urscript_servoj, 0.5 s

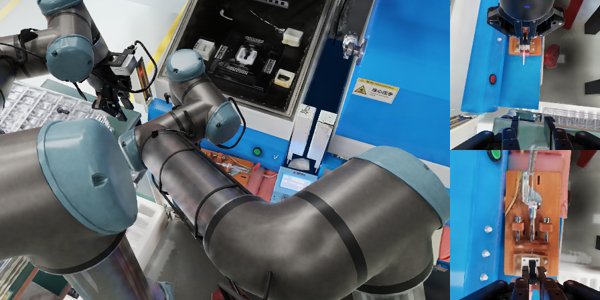R joints -36 -125 -84 -61 90 -41, 516 226 62, 0 0 -100, -100 -8 0, 13. L joints -53 -97 -105 -75 80 -57, 495 396 171, 0 -21 -98, -100 -7 1, 34. Camera 15 -50 937, 51 20 -84, 36 -93 0
servoj([-0.6319, -2.1848, -1.4623, -1.0630, 1.5681, -0.7087]) # right
rq_move(217) # right
servoj([-0.9305, -1.7012, -1.8288, -1.3073, 1.3999, -0.9921]) # left
rq_move(157) # left

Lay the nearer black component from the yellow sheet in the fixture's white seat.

servoj([-0.6293, -2.2006, -1.4635, -1.0451, 1.5672, -0.7013]) # right
rq_move(255) # right
